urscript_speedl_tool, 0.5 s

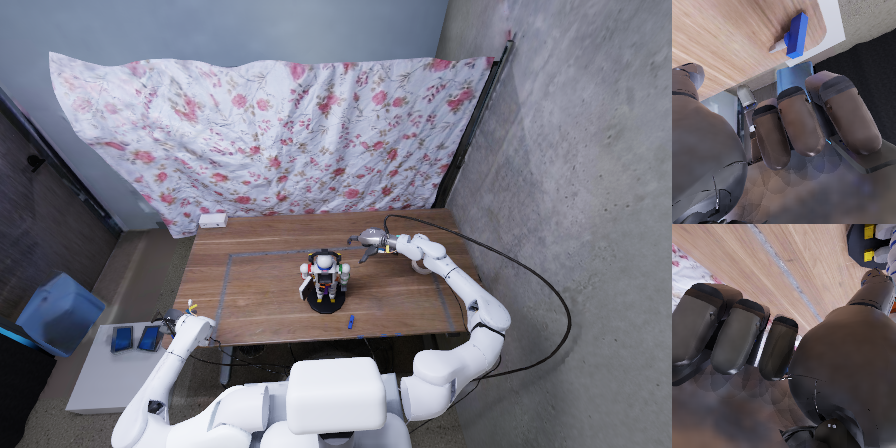R 101 1049 734, -34 94 5, 44 20 -88, 85, tips -56 -108 237, -60 -208 243, -20 -140 138, -1 -142 133, 16 -149 128. L -607 1170 497, 1 97 26, -98 6 -18, 34, tips -86 140 213, -87 189 218, -43 152 124, -25 150 119, -8 162 111. Camera 1284, 1 76 65, 100 -1 0

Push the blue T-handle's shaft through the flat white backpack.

speedl(in_tool([0.000, 0.000, 0.000, 0.00, 0.00, 0.00]), a=5) # right
rq_move(22) # right
set_thumb([0.000, 0.000, 0.000]) # right
set_index([0.000, 0.000, 0.000]) # right
set_middle([0.000, 0.000, 0.000]) # right
set_ring([0.000, 0.000, 0.000]) # right
set_little([0.000, 0.000, 0.000]) # right
speedl(in_tool([0.058, 0.094, -0.001, -0.18, -0.19, -0.23]), a=5) # left
rq_move(163) # left
set_thumb([0.000, 0.000, 0.000]) # left
set_index([0.000, 0.000, 0.000]) # left
set_middle([0.000, 0.000, 0.000]) # left
set_ring([0.000, 0.000, 0.000]) # left
set_little([0.000, 0.000, 0.000]) # left
